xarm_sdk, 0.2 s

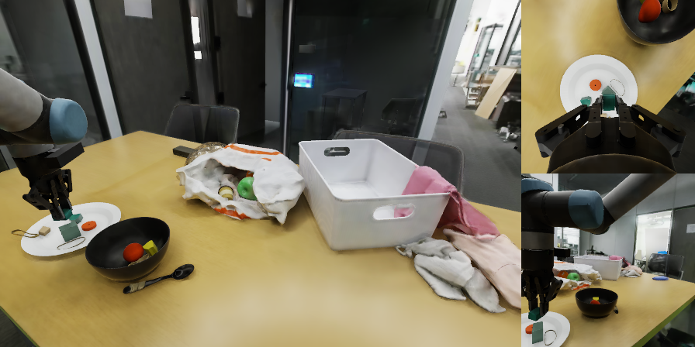R 426 337 93, 3 -2 -100, -90 -43 -2, 24. Camera 115 -322 454, 83 34 -44, 37 -93 0
arm.set_servo_cartesian([425.5, 337.4, 93.5, -178.8, -2.0, -64.7])
arm.set_gripper_position(235)

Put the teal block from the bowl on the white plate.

arm.set_servo_cartesian([424.0, 389.1, 78.6, -179.9, -2.2, -72.6])
arm.set_gripper_position(1)
